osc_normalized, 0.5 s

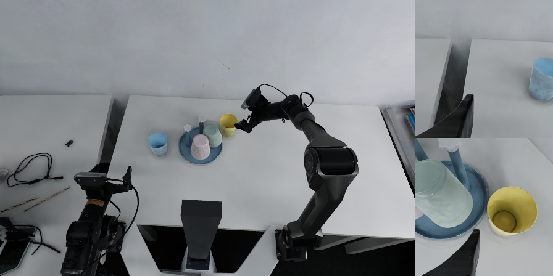R 424 -145 156, 36 57 -74, 86 -52 2, 94. L 177 294 159, 95 -2 -32, -1 -100 3, 103. Camera -142 -15 900, 53 1 -85, 5 -100 2

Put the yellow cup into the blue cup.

[0.049, 0.090, -0.125, 0.000, 0.000, 0.000, -0.82, 0.000, 0.000, 0.000, 0.000, 0.000, 0.000, -1.00]
